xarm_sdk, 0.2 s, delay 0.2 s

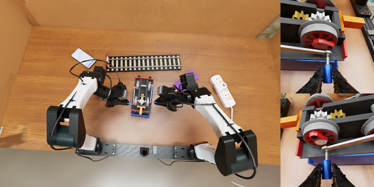R 236 -53 135, -4 79 -61, 98 -9 -17, 11. L 228 107 132, -19 -77 -60, -98 9 18, 11. Camera 28 31 901, 31 1 -95, 5 -100 1
right.set_servo_cartesian([236.2, -52.9, 135.1, -164.2, -50.7, 72.6])
right.set_gripper_position(98)
left.set_servo_cartesian([227.9, 107.1, 131.9, 163.0, -50.8, -82.1])
left.set_gripper_position(99)

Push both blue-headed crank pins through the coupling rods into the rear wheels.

right.set_servo_cartesian([232.6, -53.5, 141.4, -164.1, -50.8, 72.5])
right.set_gripper_position(0)
left.set_servo_cartesian([228.7, 107.2, 136.1, 163.0, -50.8, -82.1])
left.set_gripper_position(0)
